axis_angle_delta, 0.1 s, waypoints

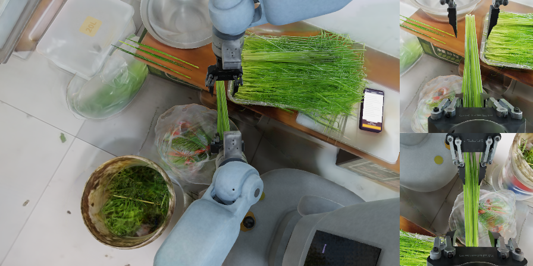R 382 -308 209, -11 23 -97, 89 45 1, 59. L 333 -211 164, 26 -51 -82, -89 -46 0, 31. Camera 311 8 1010, 10 -22 -97, -91 -42 0

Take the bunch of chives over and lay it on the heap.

right position: -0.1 0.4 -0.2; rotation: -0.17 -0.13 0.98 0.6; gripper: 6.0
left position: -0.1 0.0 0.0; rotation: -0.81 -0.58 -0.08 0.1; gripper: 2.0
